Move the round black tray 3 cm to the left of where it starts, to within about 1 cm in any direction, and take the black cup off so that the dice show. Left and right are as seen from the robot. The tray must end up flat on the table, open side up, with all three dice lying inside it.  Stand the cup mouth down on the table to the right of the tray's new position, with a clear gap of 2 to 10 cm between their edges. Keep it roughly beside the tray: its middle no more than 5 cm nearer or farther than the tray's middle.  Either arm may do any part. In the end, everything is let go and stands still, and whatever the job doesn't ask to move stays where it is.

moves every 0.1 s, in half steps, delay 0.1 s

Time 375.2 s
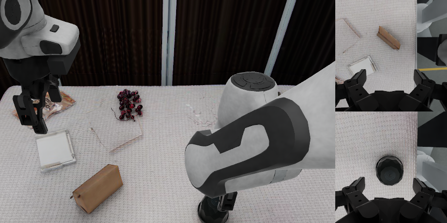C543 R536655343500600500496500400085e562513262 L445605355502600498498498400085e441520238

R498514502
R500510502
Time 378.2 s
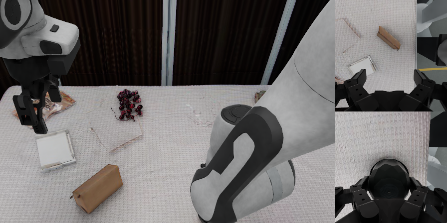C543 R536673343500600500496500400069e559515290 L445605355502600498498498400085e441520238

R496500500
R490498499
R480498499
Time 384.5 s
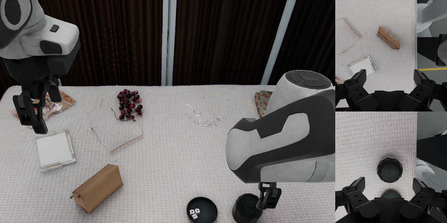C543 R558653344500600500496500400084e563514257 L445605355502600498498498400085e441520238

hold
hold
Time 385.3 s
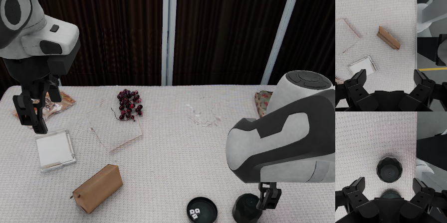C543 R558653344500600500496500400084e563514257 L445605355502600498498498400085e441520238

hold
hold
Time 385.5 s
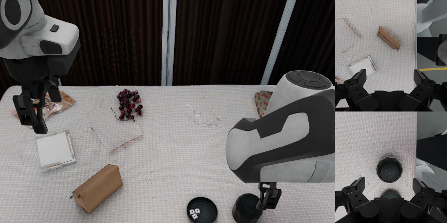C543 R558653344500600500496500400084e563514257 L445605355502600498498498400085e441520238

hold
hold
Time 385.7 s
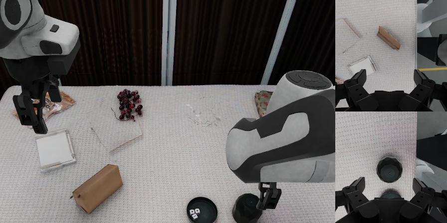C543 R558653344500600500496500400084e563514257 L445605355502600498498498400085e441520238

done
